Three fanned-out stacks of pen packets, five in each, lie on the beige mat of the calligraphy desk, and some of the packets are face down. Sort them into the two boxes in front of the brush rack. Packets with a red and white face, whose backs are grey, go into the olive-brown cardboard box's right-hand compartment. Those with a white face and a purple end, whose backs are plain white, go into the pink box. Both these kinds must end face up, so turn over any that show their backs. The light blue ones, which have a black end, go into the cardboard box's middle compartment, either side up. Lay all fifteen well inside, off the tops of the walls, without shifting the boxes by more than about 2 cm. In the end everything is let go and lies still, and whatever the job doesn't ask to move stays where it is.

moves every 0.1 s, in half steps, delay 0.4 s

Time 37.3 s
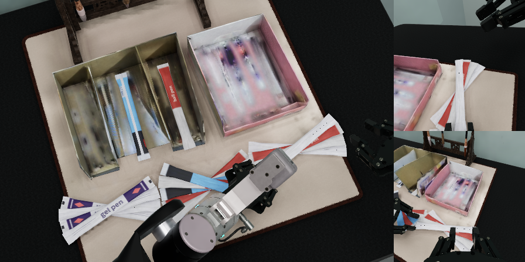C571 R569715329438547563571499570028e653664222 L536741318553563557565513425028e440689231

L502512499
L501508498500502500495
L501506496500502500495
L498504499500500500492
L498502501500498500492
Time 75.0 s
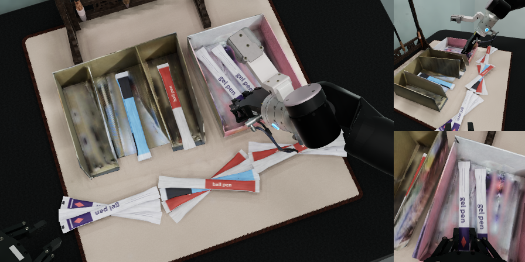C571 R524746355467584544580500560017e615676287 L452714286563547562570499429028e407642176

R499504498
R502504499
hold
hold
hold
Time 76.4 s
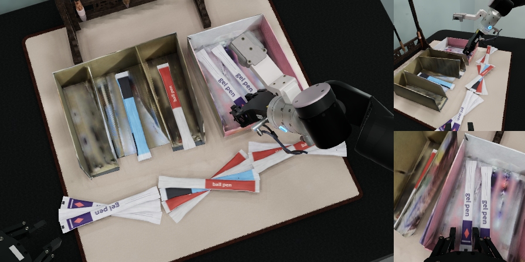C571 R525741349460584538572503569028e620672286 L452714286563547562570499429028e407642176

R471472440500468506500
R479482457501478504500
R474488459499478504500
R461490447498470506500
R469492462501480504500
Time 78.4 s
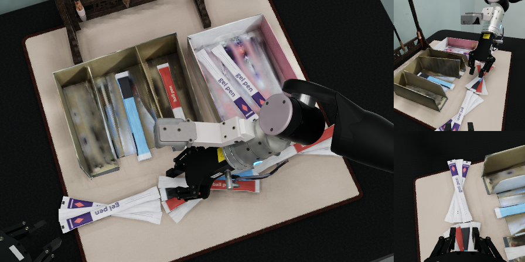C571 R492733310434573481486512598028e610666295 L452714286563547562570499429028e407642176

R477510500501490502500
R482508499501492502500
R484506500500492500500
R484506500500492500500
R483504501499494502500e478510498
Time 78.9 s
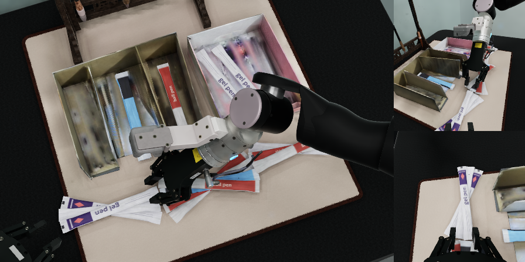C571 R484737308436571471471512595028e598667298 L452714286563547562570499429028e407642176

R485506500499494502500e480512498
R486502498
R492498498
R496498499
R496498499
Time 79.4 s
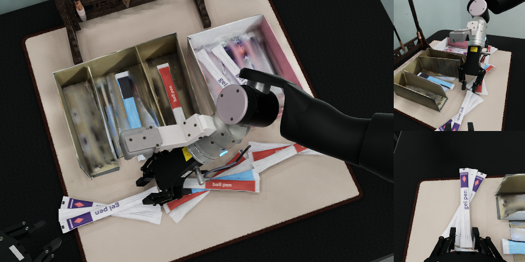C571 R481740308437570467465512593028e593668298 L452714286563547562570499429028e407642176

R496498499
R496498499
R496498501
R498498501
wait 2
R498502499
R496506499
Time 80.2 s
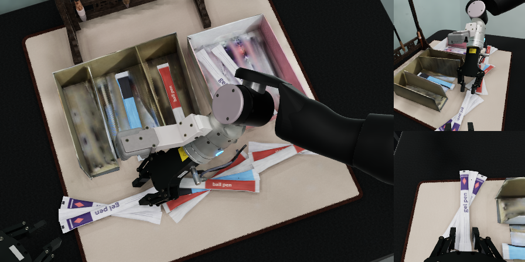C571 R480740308437570466464512593028e591669298 L452714286563547562570499429028e407642176

R491514495
R489520495
R490522493
R493518494
R495514496
R495516496
R495518496
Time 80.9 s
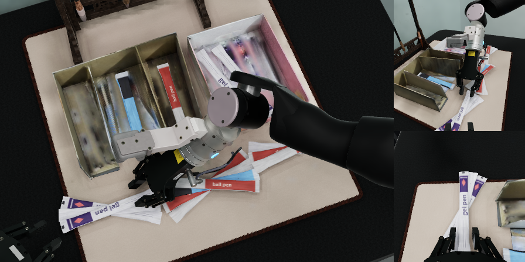C571 R478742307437570466464512593028e589670297 L452714286563547562570499429028e407642176

R499516498
R501512498
R501508498501498498495
R501506498501498498495
R500504500500500500492
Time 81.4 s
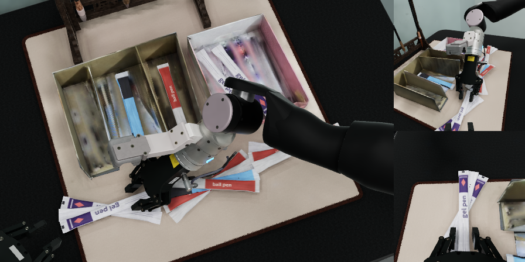C571 R476745306437570466464512593028e587672297 L452714286563547562570499429028e407642176

R502502501500500500492
R502502501500500500492
R502502501500500500492
R500502500500500500492
R500502500500500500495
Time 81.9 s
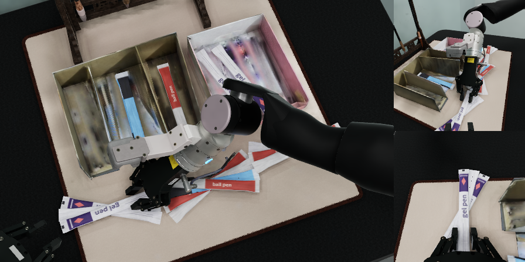C571 R476746306437570466463512592020e586672297 L452714286563547562570499429028e407642176

R502478501500510500495 L496512505501508504500
R503456503501518502506 L494526513500518506500
R509436507503522505500 L489530524500524508500
R514428508503526505500 L487532530502526509500
R515440506503522505500 L489522530503518505500
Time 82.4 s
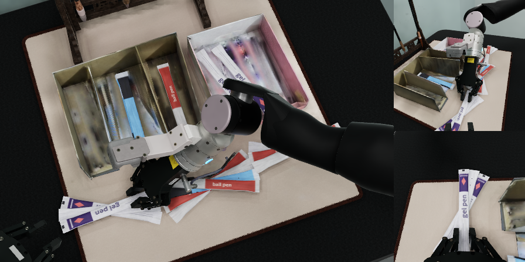C571 R476746306437570468466512593017e589672297 L452716286564548559568500426028e407645178

R521444512503520503500 L490522528501518504500
R529442521501524502500 L491532524500526508500
R527448522503522505500 L492526527500522506500
R537458525503522503500 L492524527500520506500
R545462531501524502500 L491530524500524508500
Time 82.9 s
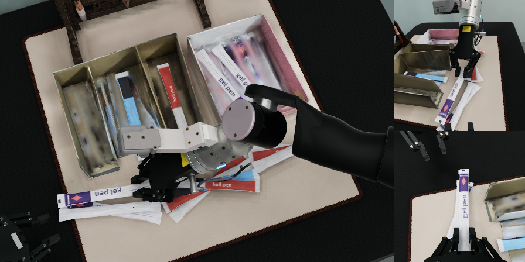C571 R480731309430569484487509599017e602670295 L449725289572554543550504413028e409661187

R547464534503522503500 L493528523500522506500
R548474536503522503500 L493524523500520506500e505502562
R553480542504524501500 L495524519500520506500e505494562
R555484542502524501500 L493522519500518506500
R555490542501524502500e540508470 L493518517500514506500
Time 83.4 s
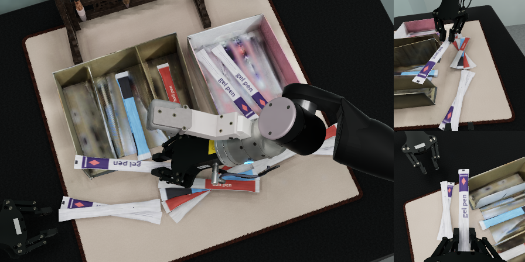C571 R490720317426568502508506599017e615669291 L447733294576560526529506404028e412670201

R555498547504524501500e536508469 L496514513499510504500
R554504544502524501500 L497512510499510502500e500484535
R552506544502524501500 L498506506e495478524
R553508546504526501500 L497502503
R546508542504524501500
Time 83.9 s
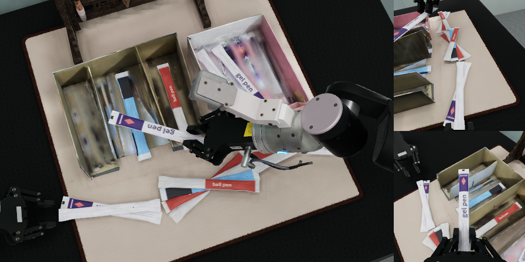C571 R502717327428567518528504596017e625669286 L445738297576564516515506401028e414671213

R544514542502524501500
R546518544501526502500 Le491480504
R539516538502522501500 Le490476506
R539520538502524501500 L493502496
R539518540503526503500
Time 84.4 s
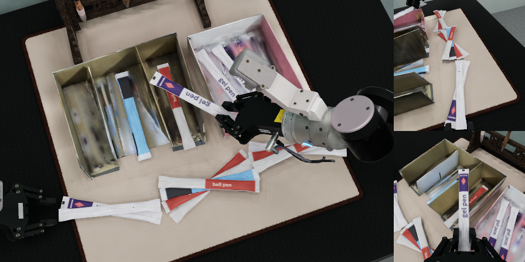C571 R515720339434566535548502587017e631669280 L445739298576564513511506401028e414668217

R536520535502522501500
R527518528502518501500
R520514524502516501500 Le492476506
R514512516500514500500 Le492474508
R510506515499510502500 L496502499
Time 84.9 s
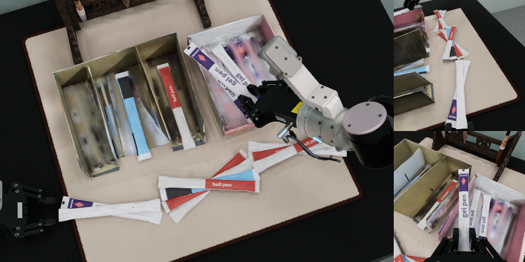C571 R527725350444564552568501573017e633671277 L445739298576564513511506401028e413665218

R507504512501508502500
R504502509
R502502507499504502500
R506502510500506500500 Le494480507
R507504510502508501500 Le494478507
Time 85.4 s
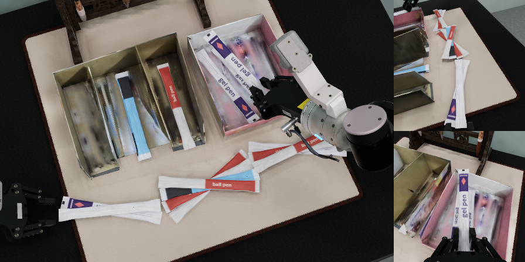C571 R531729355450564559576500565017e633673276 L445739298576564513511507401028e412663219

R506504510501508502500 L495502496
R504504507
hold
R498496501
R498496501
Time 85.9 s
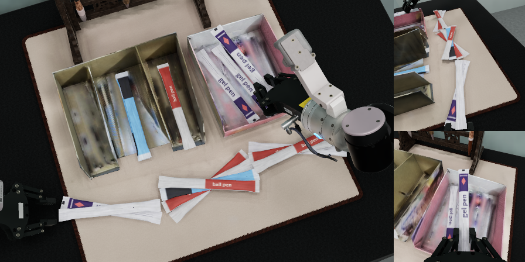C571 R533730357452563561579500562017e632674275 L445739298576564513511506401028e412661220

R498496501
hold
hold
hold
hold
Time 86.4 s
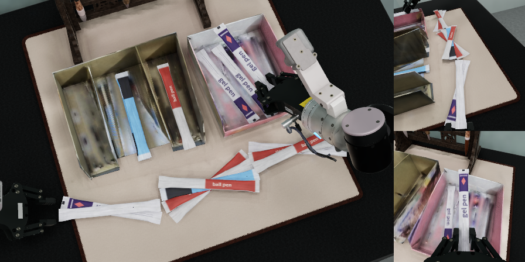C571 R533730357453563562580500561017e632674275 L445739298576564513511506401028e411661220

R498526499493500494500
R498548499490500491500
R500548500490500493500
R502540501493500494500
R499532502
R500528500497498497500
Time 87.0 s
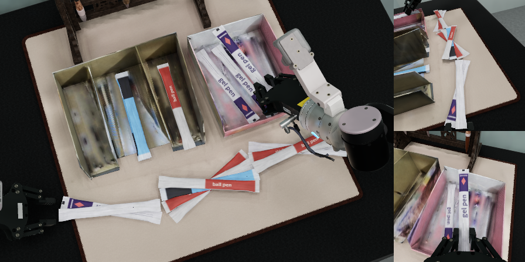C571 R532735357455566560580500560017e630676276 L445739298576564513511506401028e411660220

R501524498
R502520501
R500516500
R502518499
R502514499
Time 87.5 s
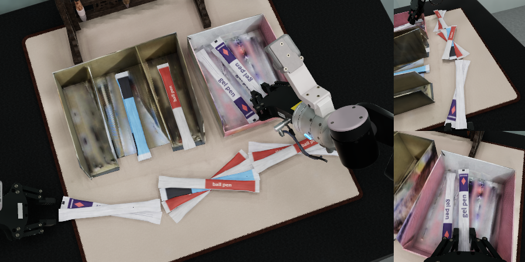C571 R533742357457570557580500560017e627678277 L445739298576564513511506401028e411660220

R501514498
R501512498
R501510496499500498514
R502506499499500498511
R501504498498500499506
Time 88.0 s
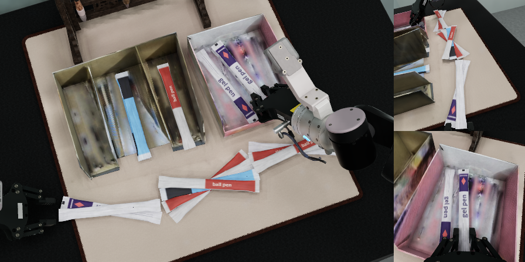C571 R532745358457570557580500561017e627679277 L445739298576564513511506401028e411660220

hold
hold
hold
R508476492504496501500 L502504501
R518450482507494506500 L506508502
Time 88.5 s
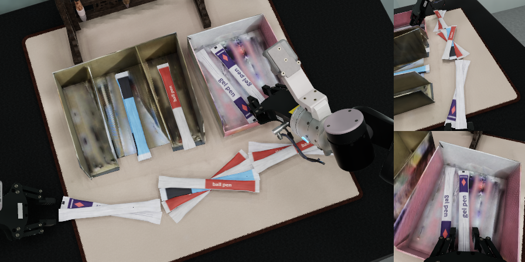C571 R532746357457570556580500560028e627679277 L445739298576564513511506401028e411660220

R532442476510494509500 L512516501
R540446470510494507500 L515524498
R545450467510494507500 L516526496
R529466479507496506500 L509518496e502492509
R536478475507496504500 L507514498e499490510
R547474466509494507500 L502514499
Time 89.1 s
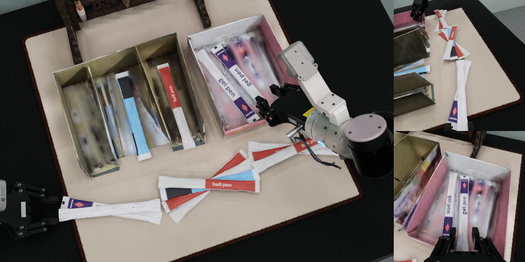C571 R536737353452566558577501564028e634673273 L446741299576564514512507401028e412661221

R561476461509494507500 L506512502
R541484474507498504500 L504510499
R536492475506498502500 L503510497
R535488472505496504500 L503508497
R538494475503498503500 L502508499
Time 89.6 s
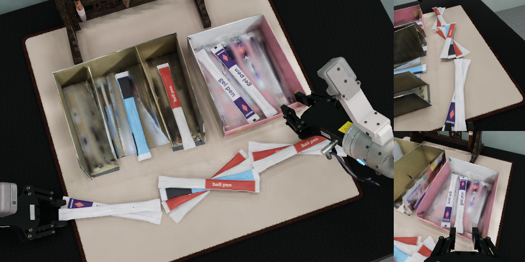C571 R547727345443556560573501568028e646661265 L449745299576564513512507401028e413661223

R529494479503498503500 L501508498e500490508
R524496482503498503500 L501508496e498488508
R519494485 L499504498499500502495
R514496487502498501500 L500502500499500502495
R512494489503498503500 L501502498498500501492
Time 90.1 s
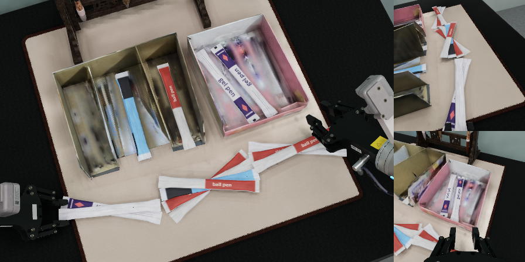C571 R555724340441551562572501569028e652651260 L449746299576564513512507401028e413661223

R513494489 L501502498498500499492
R512496489502500501500 L501502498500500500492
R511494491 L500502500500500500492
R508498494 L501502498500500500492
R503498497 L501502498500500500495
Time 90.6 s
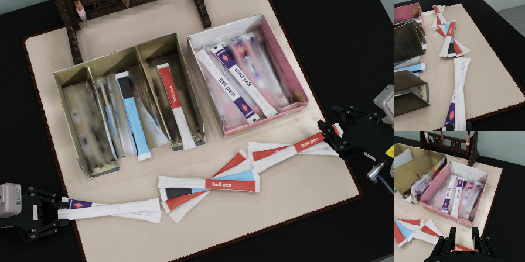C571 R559722337439548563572500570028e653645258 L449746299576564513512506401021e413660224

L501502498500500500495e500490506
L501502498500500500506e500490506
hold
hold
hold
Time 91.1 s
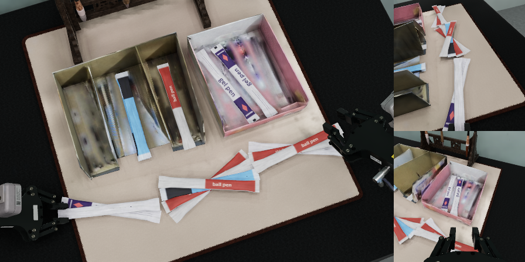C571 R560721336438547563571500570028e654643257 L449746299576564514512507401017e413660224

hold
hold
L510480501495498495500
L522460502491496487500
R492500498499502510507 L542446512488492478500
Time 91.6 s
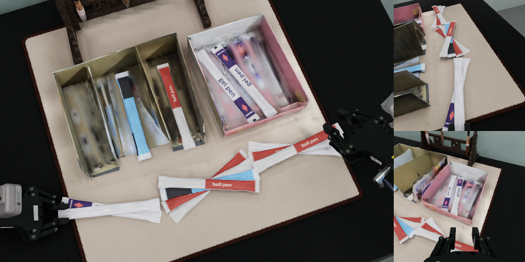C571 R560721336438547563571500570028e654643257 L449746299576564514512507401017e413659225

R485498494497504518507 L553446517484486475500
R489504495497502512505 L535468514492492485500
R481500493495506517500 L537474510490494485500
R470496489492510529500 L550468514482488476500
R461498483491510533500 L558466516480486474500
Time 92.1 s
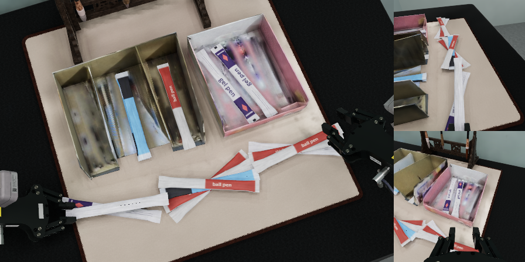C571 R559721335437544564573505569033e653644257 L457738299583555512519493402017e413658225

R461498483493510533500 L556470514480486476500e507504510
R461500485493510533500 L556470514480486476500e507504512
R461502485491510533500 L553474513480486476500
R459500482491510533500 L550474514478486475500
R459498482491510533500 L551476512478486475500
